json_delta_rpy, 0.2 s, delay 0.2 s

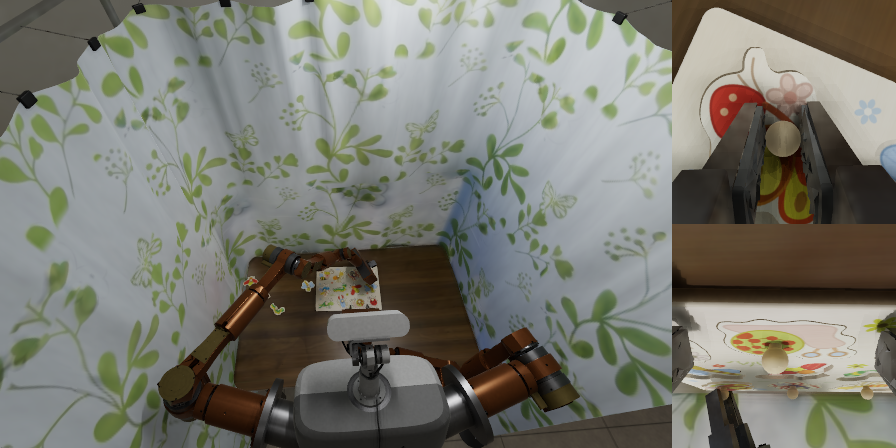R 404 -48 24, 71 -2 -71, 3 100 0, 66. L 569 -120 27, 15 -41 -90, -93 -37 2, 11. Camera -125 61 1298, 62 -2 -78, -6 -100 -2

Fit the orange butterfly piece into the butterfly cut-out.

{"right": {"grip": 0.77}, "left": {"position": {"x": -0.1, "y": -0.3, "z": 0.1}, "rotation": {"roll": -0.2, "pitch": 0.2, "yaw": 0.1}, "grip": 0.33}}
